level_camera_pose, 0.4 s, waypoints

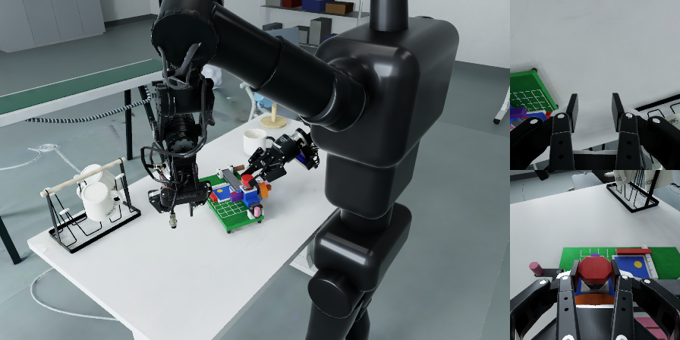R -20 594 932, -77 48 -41, -47 1 88, 42. L -174 557 730, -12 94 32, -95 -1 -32, 40. Camera 704, 0 52 86, 100 0 0
R495648483423548459453501588042 L457639432488594532405499468040

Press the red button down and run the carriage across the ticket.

R493650489424550459454501589032
